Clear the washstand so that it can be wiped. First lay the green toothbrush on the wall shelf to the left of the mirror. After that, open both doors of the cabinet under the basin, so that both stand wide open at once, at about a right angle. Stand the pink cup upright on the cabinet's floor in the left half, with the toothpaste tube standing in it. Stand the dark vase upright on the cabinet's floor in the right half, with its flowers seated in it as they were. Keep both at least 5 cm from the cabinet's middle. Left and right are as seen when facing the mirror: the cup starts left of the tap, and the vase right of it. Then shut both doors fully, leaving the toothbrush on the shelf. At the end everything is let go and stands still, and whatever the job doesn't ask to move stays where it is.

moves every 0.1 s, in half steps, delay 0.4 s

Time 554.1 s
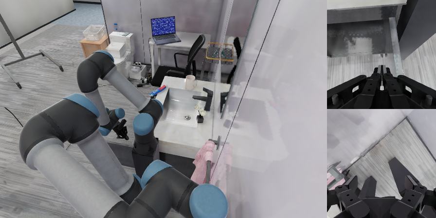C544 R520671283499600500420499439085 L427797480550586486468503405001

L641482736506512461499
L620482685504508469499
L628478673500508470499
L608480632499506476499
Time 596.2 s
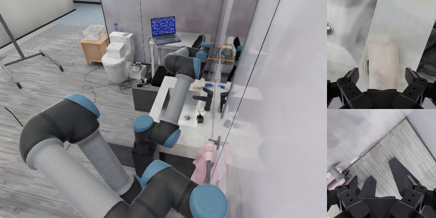C544 R520671283499600500420499439085 L576732596488599496494503600084

L504504501502498514500
L504504501502498514500
L506504501500496512500
L506504501500496512500
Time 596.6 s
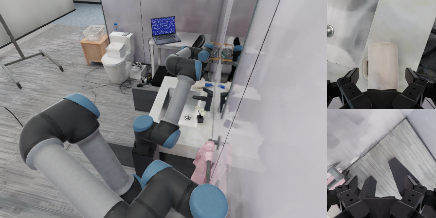C544 R520671283499600500420499439085 L577732597482598497493502600084

L506502501500496512500
L504502501500498514500
L504502501502498514500
L504502501502498512500
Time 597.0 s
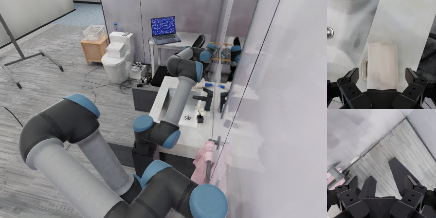C544 R520671283499600500420499439085 L578733597477597497491501600084

L502502502501498508500
hold
hold
hold
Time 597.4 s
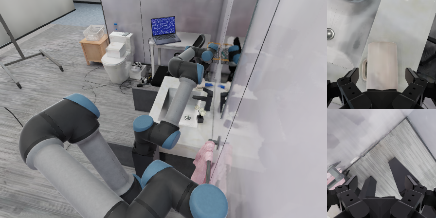C544 R520671283499600500420499439085 L578733597472596497490500600084

hold
hold
L502536500
L508604501
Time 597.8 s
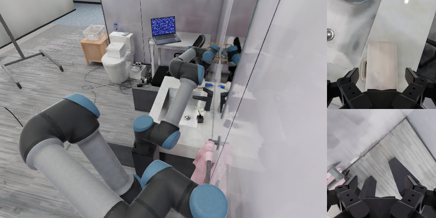C544 R520671283499600500420499439085 L579733597471596497490500599084

L510638501
L508626499
L506592497
L502556498
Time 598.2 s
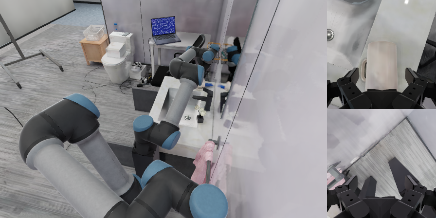C544 R520671283499600500420499439085 L579737597470595497490500599084

L500530498
L500516498
L500510498
L500506498
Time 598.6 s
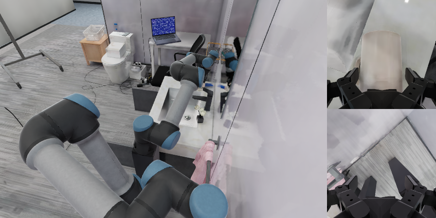C544 R520671283499600500420499439085 L580749598470595497490500599084

L500504498
hold
hold
hold
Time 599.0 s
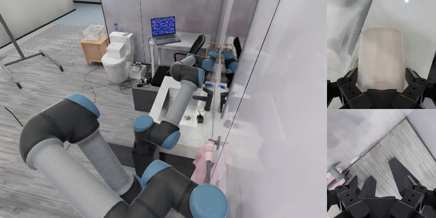C544 R520671283499600500420499439085 L580751598470595497490500599084

L500500498500500500460
L500500498500500500460
L500500498500500500460
hold
L500496500500500500460
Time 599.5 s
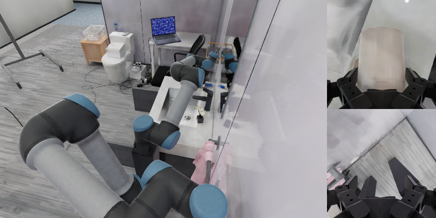C544 R520671283499600500420499439085 L580751597470595497490500599084

L500496500500500500460
L500496500500500500460
hold
L494486499502500486490
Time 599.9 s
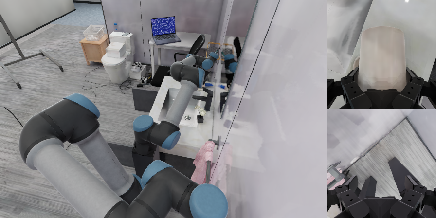C544 R520671283499600500420499439085 L580751597470595497490500599076

L490476499502500473490
L488472500503500467490
L484464500504500459490
L480460501506500455490
L482460501506500457490
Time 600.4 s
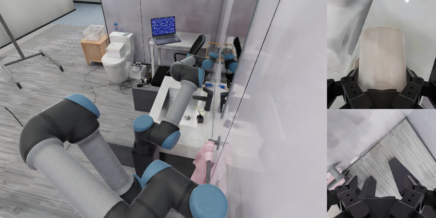C544 R520671283499600500420499439085 L579751597474597497490500599076

L478456501506500455490
L476454501507500452490
L478458503506500457490
L476458503507500452490
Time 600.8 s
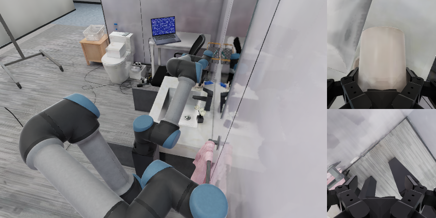C544 R520671283499600500420499439085 L577748596491600498490501599076

L472458504507500450490
L474462504506500457490
L472460502508500454490
L470460502507500452490
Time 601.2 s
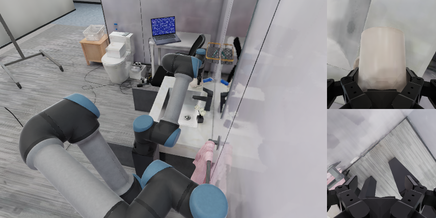C544 R520671283499600500420499439085 L575744596510600500490501599076

L472462502508500456490
L470462502507500452490
L468460503507500450490
L470464502506500457490
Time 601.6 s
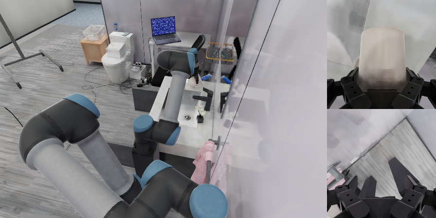C544 R520671283499600500420499439085 L572741596529596502490501599076

L468462503505504453490
L466464501505506451490
L470468502504506457490
L468468501504508455490
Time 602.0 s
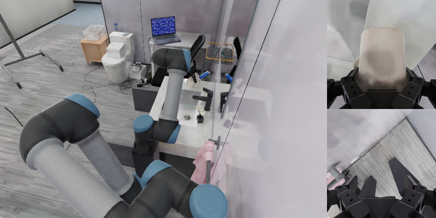C544 R520671283499600500420499439085 L569738595544590503490501599076

L468470501504510457490
L468472501502512459490
L470474502502514459490
L470478502500514462490
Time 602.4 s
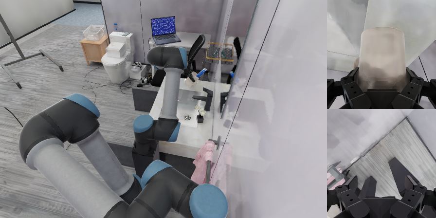C544 R520671283499600500420499439085 L565735595562578503493502600076

L472482502501514464490
L474486500501512467490
L476488501500512470490
L478488501500510474490
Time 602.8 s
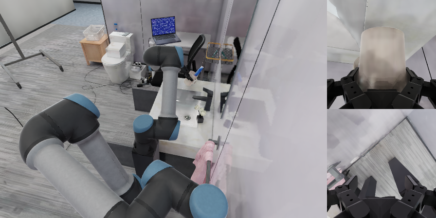C544 R520671283499600500420499439085 L562733595573568500498502600076

L478490503501510476490
L480490503501508478490
L482490505501508480490
L482490505501508482490
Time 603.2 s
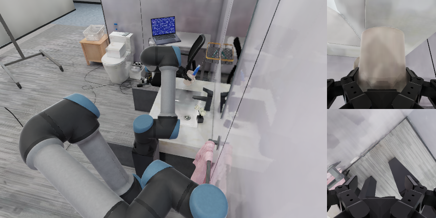C544 R520671283499600500420499439085 L559732594581558495504502600076

L487490506502506484490
L487490506502506486490
L489490506500504486490
L489492506500504488490
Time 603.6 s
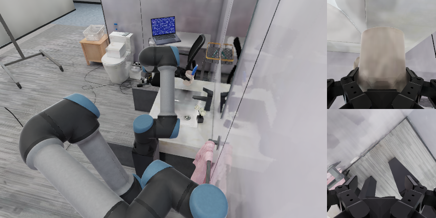C544 R520671283499600500420499439085 L557731593586550491509502600076

L489492506500504488490
L489492506501504490490
L489492506501504490490
L489492506501504490490
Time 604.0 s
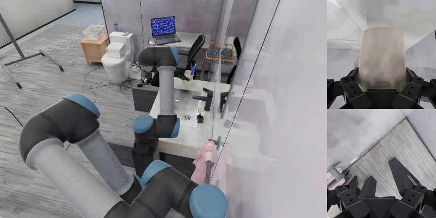C544 R520671283499600500420499439085 L556730593589545489511502599076

L489492506503504490490
L489492506503504490490
L489492508503504490490
L489492508501504490490
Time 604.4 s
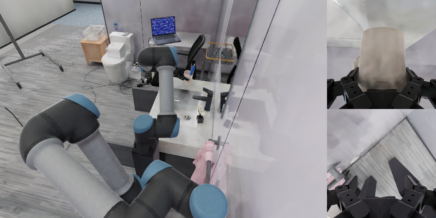C544 R520671283499600500420499439085 L555730593590542487513502599076

L489492508500504488490
L491492507501502492490
L493492507501500494490
L495494507
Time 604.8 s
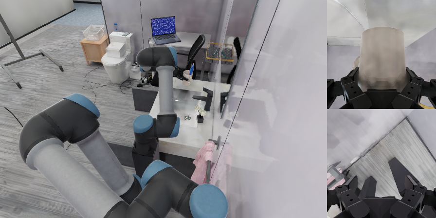C544 R520671283499600500420499439085 L554730593592537485515501599076

L495494507
L497496507
L497496505
L497496505
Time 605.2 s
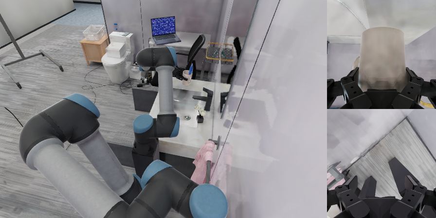C544 R520671283499600500420499439085 L553729593592535485516501599076

L497496505
L497496505
L497496505
L497496505
L499496504
L499498504
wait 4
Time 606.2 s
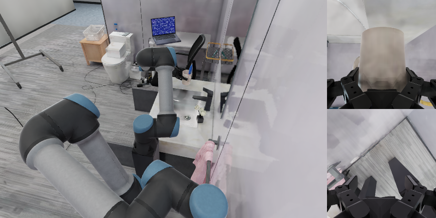C544 R520671283499600500420499439085 L553729594593534485516500599076

L462504528500496500490
L361516589500484500490
L223532653500470500490
L242530641500472500490
L291524607500478500490
L223530611500472498490
L287524577500478498490
L215530584500472498490
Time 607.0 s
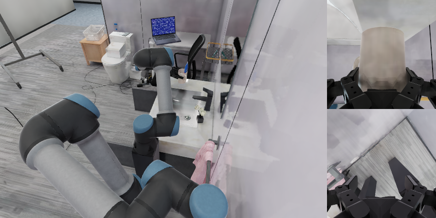C544 R520671283499600500420499439085 L534731606594534492508500600076

L278524559500478498490
L291522547498480498490
L355516529498486500490
L407512515498492500490
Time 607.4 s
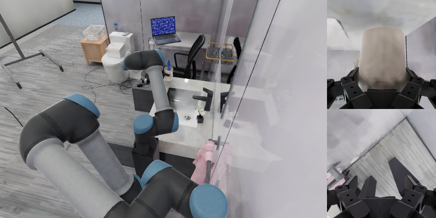C544 R520671283499600500420499439085 L502734619594533504496500600076

L449508507
L474506502
L488504500
L496502499
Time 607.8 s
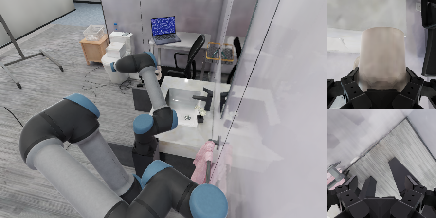C544 R520671283499600500420499439085 L483736624594533510490500599076

hold
hold
L495524497
L485580492500502502490
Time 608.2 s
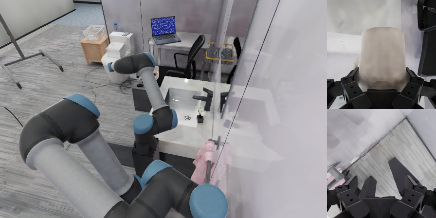C544 R520671283499600500420499439085 L479736624594533510489500599076

L471666480500506502490
L458764460501508504490
L462734463501508504490
L460802435501510504490
L472730445500508502490
L473798413500512502490
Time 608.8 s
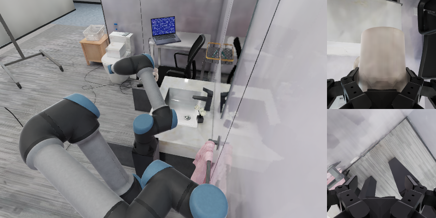C544 R520671283499600500420499439085 L476753622594534509491500600076

L481730428500508502490
L486796389500512502490
L493728408500510500490
L499782369500512500490
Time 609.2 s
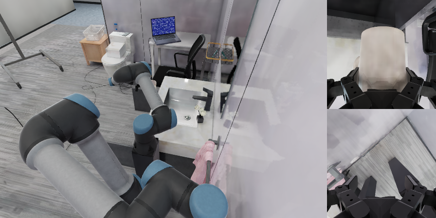C544 R520671283499600500420499439085 L473780616594535506494500600076

L503716394500510500490
L512754361500510500490
L512692391500508500490
L521712368500510498490
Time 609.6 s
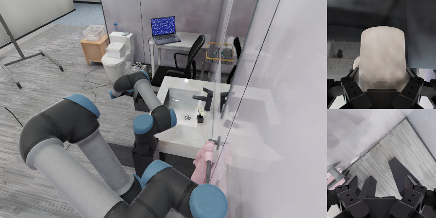C544 R520671283499600500420499439085 L471812605594535502498500600076

L527704363500510498490
L527676377500508498490
L521626406500506498490
L515578439
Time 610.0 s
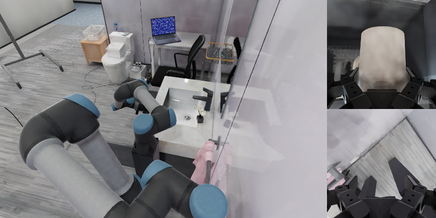C544 R520671283499600500420499439085 L472839591594535498502500600076

L509542466
L504520483
L503510492
L501506496
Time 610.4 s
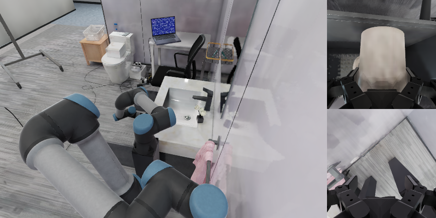C544 R520671283499600500420499439085 L475858577594534495505500600076

L501504496
hold
hold
hold
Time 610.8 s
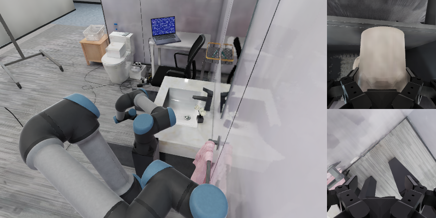C544 R520671283499600500420499439085 L475860576594534495505500600076

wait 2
L522506497
L576518495500500502490
L648528489
L709534478
L736532466
L709522462
L651514468
L596506476
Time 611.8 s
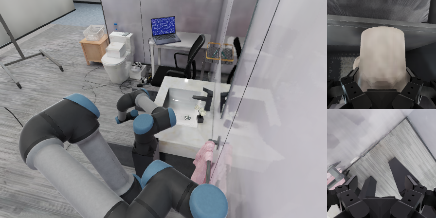C544 R520671283499600500420499439085 L489864575594535495505500600076

L553502486
L527500494
L514500496
L508498499
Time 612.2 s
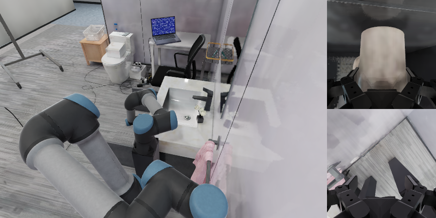C544 R520671283499600500420499439085 L509866571593535495505500600076

L506498499
L504498499
L504498499
L504498499
